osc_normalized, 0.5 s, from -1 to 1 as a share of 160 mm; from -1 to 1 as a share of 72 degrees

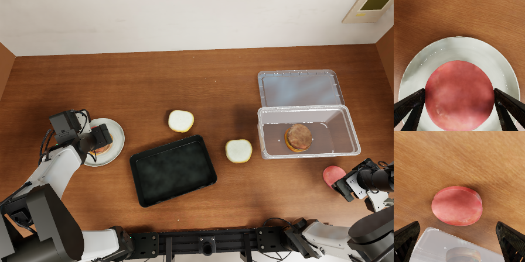R 166 -459 53, 19 1 -98, -51 86 -9, 92. L 350 374 58, 49 17 -86, 33 -94 1, 83. Camera 67 26 789, 37 -1 -93, -5 -100 -1

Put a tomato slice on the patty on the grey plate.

[0.000, 0.000, 0.000, 0.000, 0.000, 0.000, -1.00, 0.002, -0.003, 0.003, -0.001, -0.003, -0.003, -1.00]
